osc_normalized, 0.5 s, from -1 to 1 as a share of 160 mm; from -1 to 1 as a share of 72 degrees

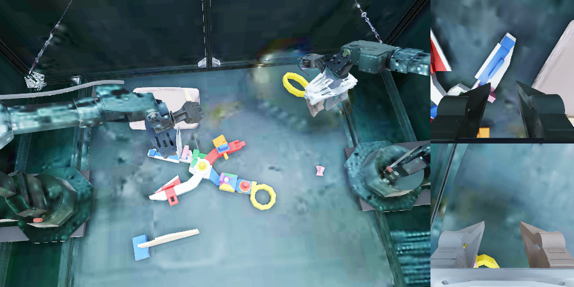R 199 -312 75, -18 6 -98, -39 91 13, 51. L 134 149 85, 3 1 -100, 95 31 3, 35. Camera -168 27 795, 37 -3 -93, -9 -100 -1

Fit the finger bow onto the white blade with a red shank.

[0.549, -0.144, -0.125, -0.092, -0.005, 0.201, -0.86, -0.004, -0.004, 0.001, 0.000, 0.000, 0.000, -0.28]
